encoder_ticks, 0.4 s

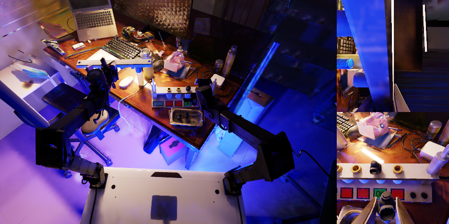R joints 28 79 52 -5 19 16, 393 -152 153, 84 10 -53, 8 -100 -6, 27. L joints -8 80 55 27 0 -89, 460 249 286, 99 -10 -1, 1 1 100, 17. Camera -177 -36 839, 56 3 -83, 5 -100 -1
2366,2944,2643,1986,2268,2233,27,1962,2960,2670,2351,2043,1032,17

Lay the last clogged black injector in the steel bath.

2401,2966,2733,1706,2252,2374,0,1962,2960,2670,2351,2043,1032,0
